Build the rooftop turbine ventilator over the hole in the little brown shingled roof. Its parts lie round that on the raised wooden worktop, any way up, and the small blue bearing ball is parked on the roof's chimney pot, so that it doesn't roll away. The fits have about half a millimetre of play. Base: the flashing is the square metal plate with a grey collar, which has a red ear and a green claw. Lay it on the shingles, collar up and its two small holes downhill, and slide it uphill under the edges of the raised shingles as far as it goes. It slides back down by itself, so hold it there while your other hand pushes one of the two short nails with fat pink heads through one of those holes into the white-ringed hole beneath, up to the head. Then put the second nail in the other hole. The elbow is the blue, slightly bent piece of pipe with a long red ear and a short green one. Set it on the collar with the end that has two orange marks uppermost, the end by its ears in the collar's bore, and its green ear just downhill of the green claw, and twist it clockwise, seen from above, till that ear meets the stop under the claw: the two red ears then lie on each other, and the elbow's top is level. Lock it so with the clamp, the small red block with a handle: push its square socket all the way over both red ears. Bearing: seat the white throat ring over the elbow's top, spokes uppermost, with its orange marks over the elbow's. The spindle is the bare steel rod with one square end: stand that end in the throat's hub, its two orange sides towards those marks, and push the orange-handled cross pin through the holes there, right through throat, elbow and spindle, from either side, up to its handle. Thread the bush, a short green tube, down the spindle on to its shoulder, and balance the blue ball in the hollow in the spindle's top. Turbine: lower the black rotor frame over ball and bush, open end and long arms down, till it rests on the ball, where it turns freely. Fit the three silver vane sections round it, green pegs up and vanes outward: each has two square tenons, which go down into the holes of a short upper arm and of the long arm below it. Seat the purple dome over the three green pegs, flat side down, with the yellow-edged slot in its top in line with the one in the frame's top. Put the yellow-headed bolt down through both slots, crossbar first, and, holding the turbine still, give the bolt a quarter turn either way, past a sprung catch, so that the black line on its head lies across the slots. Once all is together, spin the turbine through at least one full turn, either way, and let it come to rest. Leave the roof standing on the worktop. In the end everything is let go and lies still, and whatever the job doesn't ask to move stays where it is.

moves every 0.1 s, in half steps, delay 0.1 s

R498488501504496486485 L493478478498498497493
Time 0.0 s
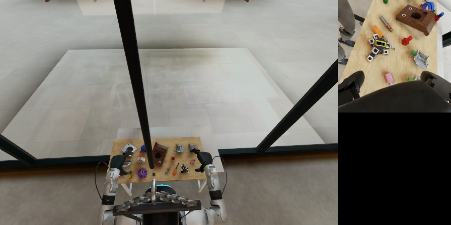C549 R539726349432572517477458588096e563716279 L445726343558577525515460590094e428719271

R495478504509492470485 L487456454495496494493
R494460505516490452477 L481442421491494492488
R498448507518492442483 L476438402490490490490
R504446505519498444479 L475462382488488492486
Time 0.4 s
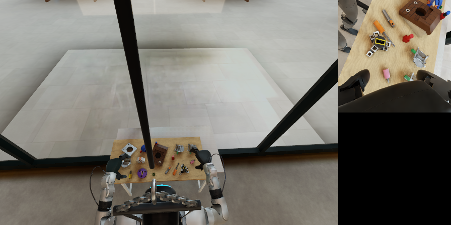C549 R539721350450584519463459584074e565713281 L442720330560577522509466593084e428718262

R507448505519502449486 L476478376489488493490
R508456504517506461491 L479492374490488500486
R511460504515506470500 L483500373490490503489
R507476502509506483500 L491518379488494507487
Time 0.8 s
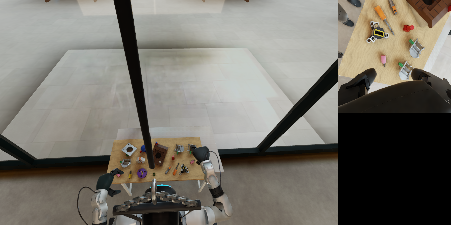C549 R540713350473592528454462580062e567709283 L437719307561576521499475597070e434715242

R504488502505502491500 L496532386486496508490
R503494500 L505540399485500510494
R503496500 L509542411485502510500
R504496502 L511534430485504510500
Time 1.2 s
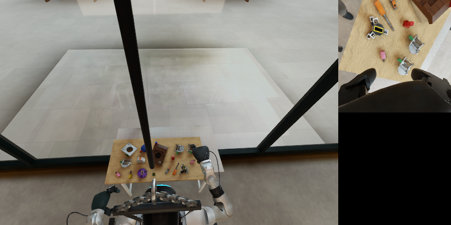C549 R541712350476592530453462580062e568708283 L437724291558580518496481598062e446711229

R504496502 L511530440483504508500
R503496500 L507518464488504504500
R503496500 L505510481493502501500
L503504490
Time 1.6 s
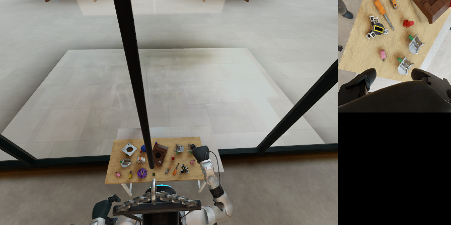C549 R541712351477592531453462580062e568708283 L439728283554583511499487599062e453708225

L501504492
L501504492
L501504492
L502502493
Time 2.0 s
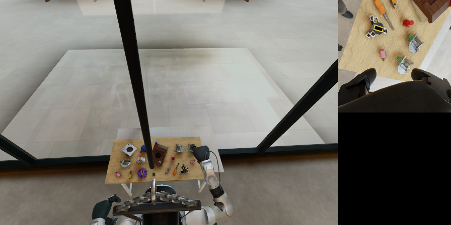C549 R541712351477592531453462579062e568707283 L439729282554583510499488599062e453708224

hold
hold
hold
hold
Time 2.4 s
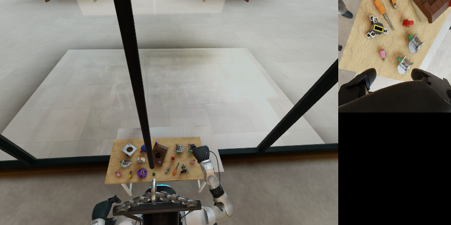C549 R541712351477592531453461579062e568708283 L439729282554583510499489599062e453707224

R513522510496512498482
R526542520492522493482
R533584522487528490470
R532612521483530485478
R523616510484524482473
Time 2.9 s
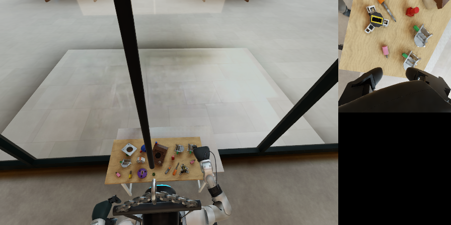C549 R546723354485595528463469588032e566710284 L439729282555583510499489599062e453707224

R514612502484518482481
R506584498490510485489
R500570497493506488500
R499542498497502492500
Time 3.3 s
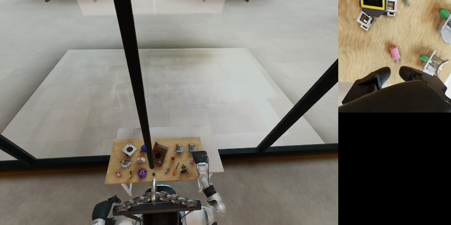C549 R548739353496598522469478593015e562715284 L439729282555583510499489599062e453707224

R497520500
R496508498
R494506499
R494506499
